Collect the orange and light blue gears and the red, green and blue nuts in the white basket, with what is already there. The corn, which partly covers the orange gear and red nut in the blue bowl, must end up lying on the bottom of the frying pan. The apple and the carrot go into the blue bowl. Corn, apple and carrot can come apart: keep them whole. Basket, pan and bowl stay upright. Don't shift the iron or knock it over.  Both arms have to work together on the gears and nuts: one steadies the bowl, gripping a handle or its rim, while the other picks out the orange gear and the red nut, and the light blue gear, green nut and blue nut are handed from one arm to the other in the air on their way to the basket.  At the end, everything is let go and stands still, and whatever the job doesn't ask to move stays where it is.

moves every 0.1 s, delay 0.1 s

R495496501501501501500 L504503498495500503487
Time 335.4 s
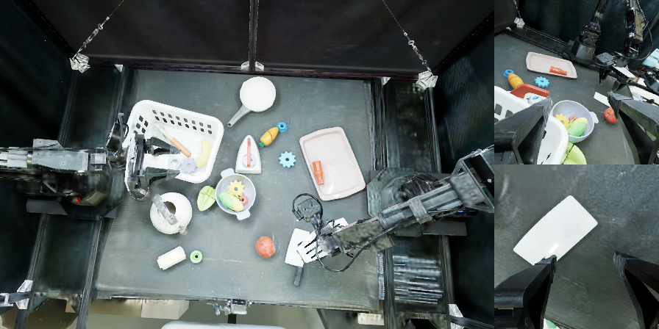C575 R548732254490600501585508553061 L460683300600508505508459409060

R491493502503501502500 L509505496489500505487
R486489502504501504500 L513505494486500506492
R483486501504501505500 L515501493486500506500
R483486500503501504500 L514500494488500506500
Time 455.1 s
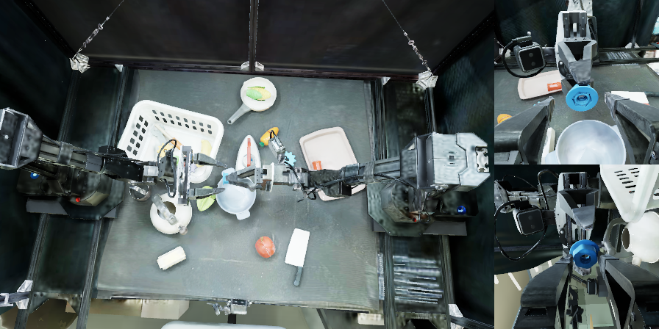C575 R486694292400501505501600501025 L487694292600503496496499400054

L504496498
L503495498500500498492
L502495497500501498492
L502495497501501498484
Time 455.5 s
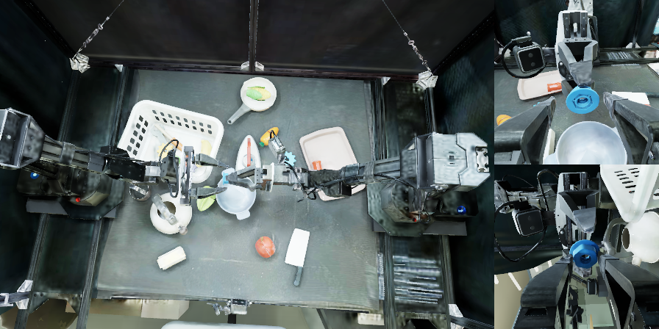C575 R486694292400501505501600501025 L488694292600503496496499400049

L502495497501501498484
L502495498500500499484
L502495499500500499484
L502495499500500498484
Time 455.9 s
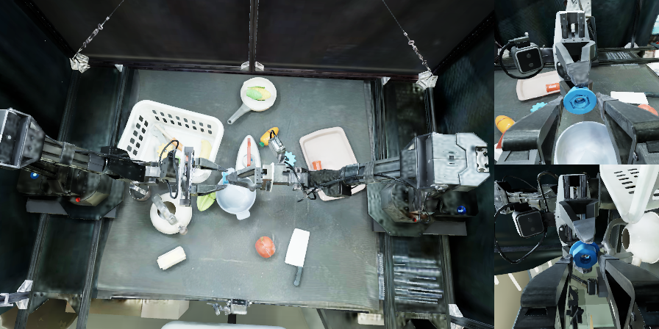C575 R486694292400501505501600500025 L488694292600503496496499400033

L502494498500500498492
L502495499500500498492
L502495499500500498492
L502494499
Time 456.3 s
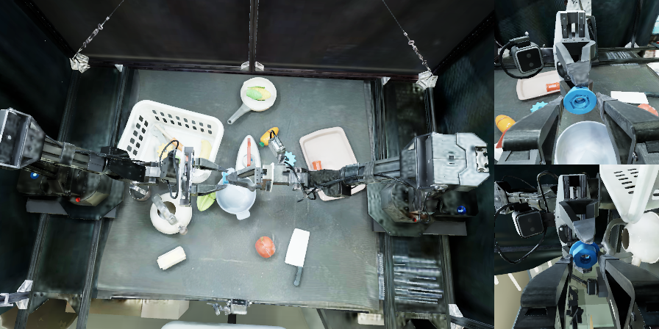C575 R486694292400501505501600501025 L488694292600503496496499400033

L502494499
L502495499
L502495499
L502494499
L502495499
L502494499
L502495499
L502495499
L502495499
L502495499
L502495499
L502494499
L501495499
L502495499
L502495499
L502495499
L502494499
L502494499
L502494499
L502495499
L501496499
L502494499
L502495499
R500499500500500500526 L502494499
R500501500500500499526 L501495499
R500500501500501500517 L502495499
L501495499
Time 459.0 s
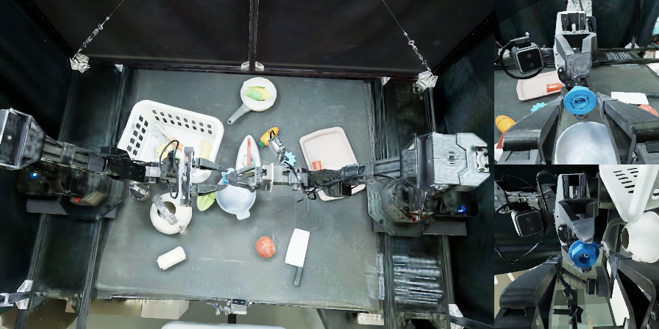C575 R486695292400502505502600501049 L488694292600503496496499400033

L501495499
L501496499
L501495499
R506501499 L495496499
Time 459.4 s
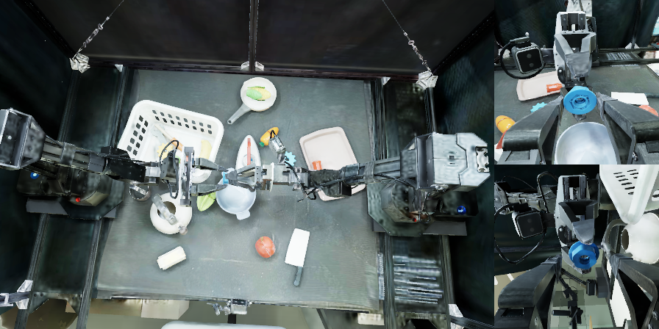C575 R486694292400501505502600501050 L488694292600503496496499400033

R511501499 L489496500
R511501499 L489497500
R512505503499500495500 L489498504498499503490
R514508505499501491500 L489502507495498508490
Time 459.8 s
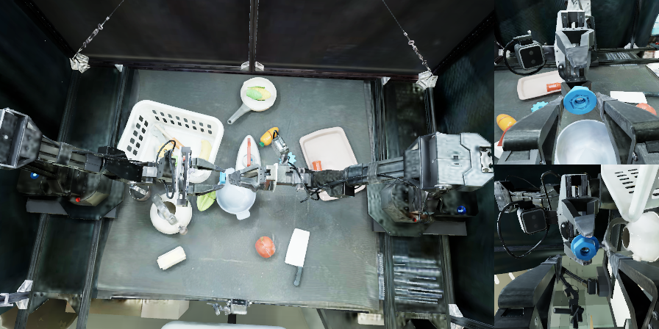C575 R488694292400501505501600501050 L486694292600503496496499400033

R515511509498503488500 L488504512493496510490
R515512512498504487500 L488506514492495511490
R514513514498505487500 L488507515491494512490
R515514515497505486500 L488507515491494512490
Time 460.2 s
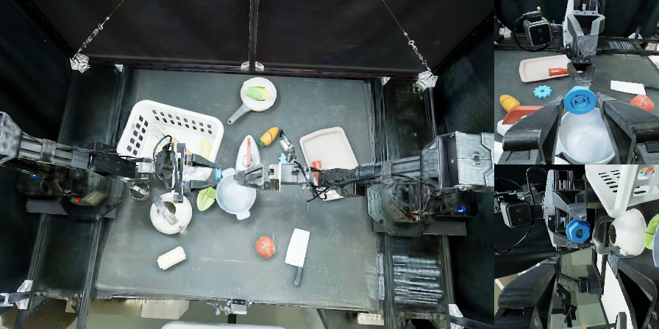C575 R492696292401513506513599500050 L482696295599515499501491400033

R515514514497505486500 L489507515492494511490
R515515514498505486500 L490505515492494511490
R515515514498505486500 L491504514492494510490
R515515514498505486500 L492502514493493510490
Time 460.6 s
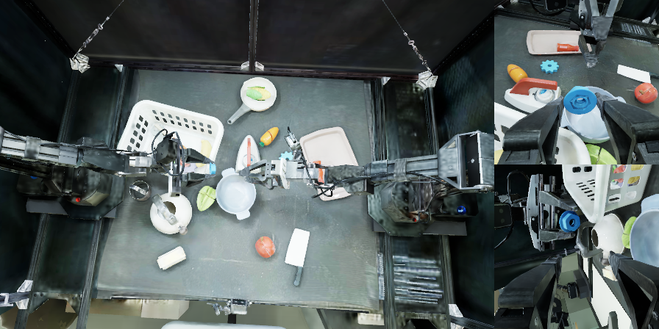C575 R497699295405528510528596496050 L478700300595531504510481402033

R515515514498505486500 L492502514493493510490
R515514514497504486500 L492503514493493510490
R514513514497504486500 L492503515495493511490
R514512514498504487500 L493503514496494511490
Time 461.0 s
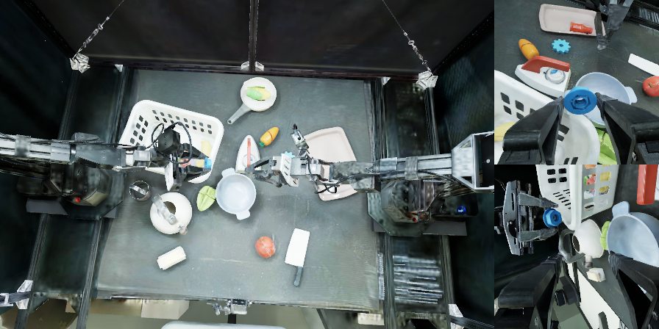C575 R502703298411543513543590492050 L474703304589545508521475405033

R508508511498503491500 L497499510497496507490
R507507511498503491500 L496500510497496507490
R509507512498504490500 L495501511497495509490
R511509513498504488500 L494503513496494511490
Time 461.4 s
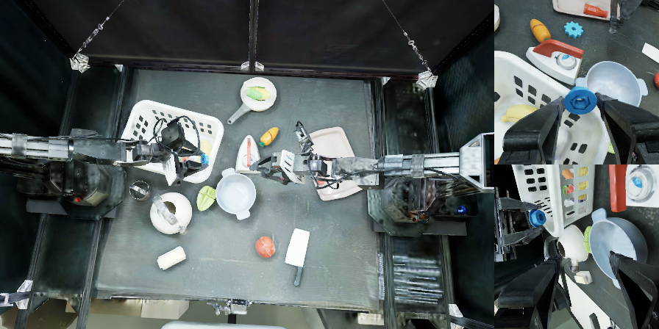C575 R506706300417554513553584488050 L472706308582557511530475408033

R507507510498503491500 L496500510498496507490
R508507511498503491500 L496501510498495507490
R509507512498504490500 L496503511496494508490
R511508513497504489500 L494506514495493511490
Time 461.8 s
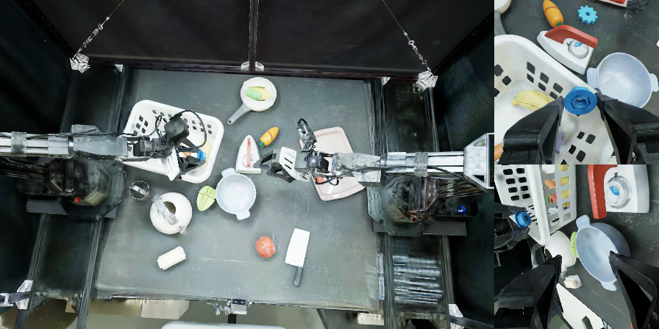C575 R509708302425564514562577485050 L469708311574566513538474411033

R508505511498504492500 L496504511497495508490
R508506511498504491500 L496504510496494507490
R509508511498504490500 L496505510495492507490
R511509513497505488500 L494507512494490509490
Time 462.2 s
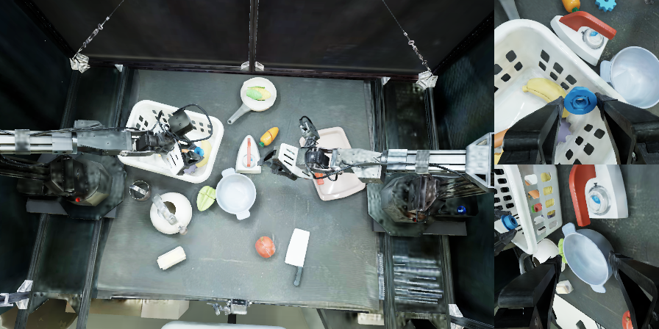C575 R513710304433572514570569482050 L467710314565575514548475416033

R512510513497506488500 L494507513494490509490
R512511514497506487500 L494508513494490509490
R513512513497506487500 L494509513493490508490
R513512513496506487500 L494508513493490508490
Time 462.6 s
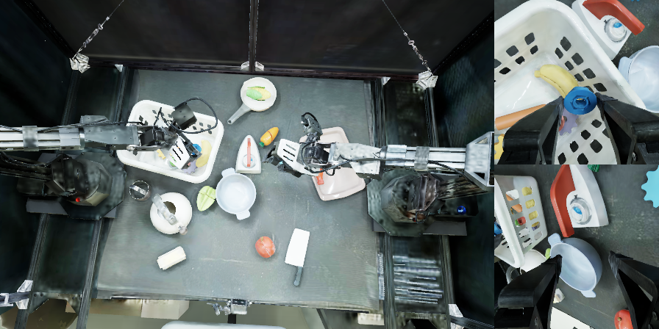C575 R517712307444581515578558476050 L464714317553583515560475424033

R513512513496506487500 L494508513493490508490
R511512512497505488500 L495506511495491507490
R511511512497505488510 L495506511495491507490
R513512512496506488510 L494507512494490508490
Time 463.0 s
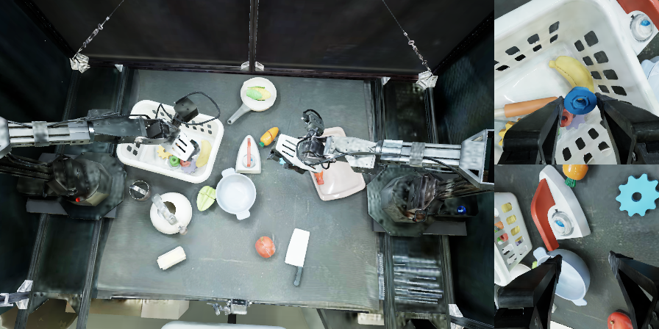C575 R521715310456589514584546471052 L461718321542590514571476434033

R513511513495506487506 L494508513494489508490
R513512513495507487500 L493508513494488508490
R513511512496506487500 L494508512494489508490
R513511511495506486500 L494508512494489510490
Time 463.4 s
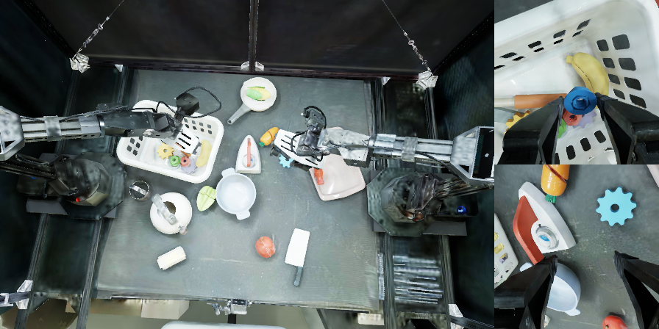C575 R525718312469594511588533465059 L458722324530595512581480445033

R513510511495506486500 L494507512494488510490
R511509510495506487500 L495505510494490508490
R510509509495506487500 L495505510494490509490
R509509509495506486500 L496504510494489509490
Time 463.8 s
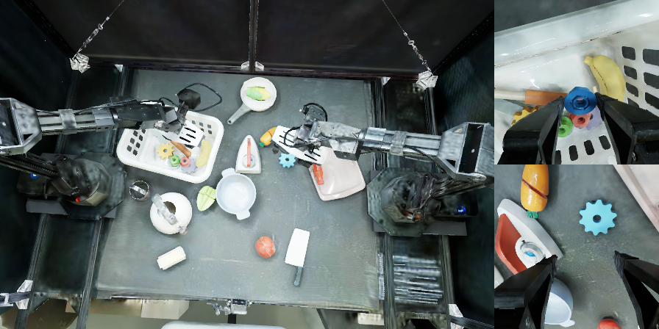C575 R529720314483598506590518460059 L456725327517598507590488458033

R509508508495506487500 L496503508495489509490
R507508506496505491500 L497503507496491507490
R506509506498504494500 L498504506497493507490
R505509506498504495500 L498504506497493506490
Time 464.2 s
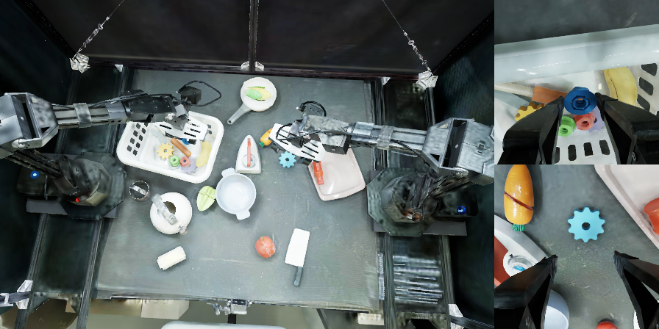C575 R531722315495600502590505457059 L454728329505600502595496469033

R505509506498503495500 L499503505497494505490
R504506506499503496500 L499501505498495504490
R504507505499503497500 L500501504499497502490
R503507504499503498500 L501501503
